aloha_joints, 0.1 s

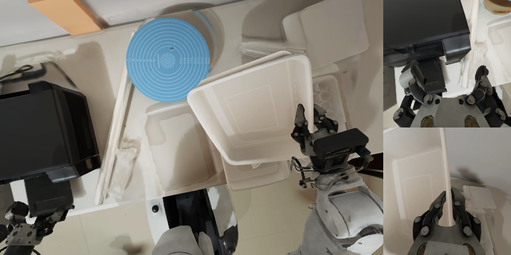R joints -98 -64 125 -125 -58 -21 40, 450 -430 315, 98 5 -21, 9 -97 22, 7. L joints 110 -80 -121 -133 52 -29 -61, 353 342 195, 77 -22 -60, -27 -96 0, 120. Camera 481 -164 710, -4 0 -100, -25 -97 0
[1.915, -1.389, -2.110, -2.318, 0.907, -0.507, -1.072, 1.00, -1.714, -1.115, 2.188, -2.181, -1.005, -0.368, 0.706, 0.06]

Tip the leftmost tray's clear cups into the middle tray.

[1.915, -1.389, -2.110, -2.318, 0.907, -0.507, -1.072, 1.00, -1.690, -1.107, 2.124, -2.214, -0.977, -0.295, 0.825, 0.00]
